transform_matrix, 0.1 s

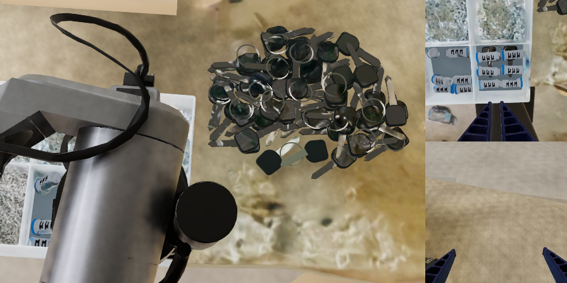R 542 -318 146, 80 21 -57, 26 -96 1, 103. L 277 39 86, 14 0 -99, 0 -100 0, 12. Camera 151 7 854, 27 -4 -96, 5 -100 6
right matrix: 0.543 0.264 0.797 0.542 0.161 -0.964 0.210 -0.318 0.824 0.014 -0.567 0.146; gripper: 0.103
left matrix: 0.991 -0.005 0.137 0.277 -0.004 -1.000 -0.003 0.039 0.137 0.003 -0.991 0.086; gripper: 0.012

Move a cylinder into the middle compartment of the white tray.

left matrix: 0.957 -0.263 0.121 0.281 -0.263 -0.965 -0.022 0.033 0.123 -0.011 -0.992 0.083; gripper: 0.021
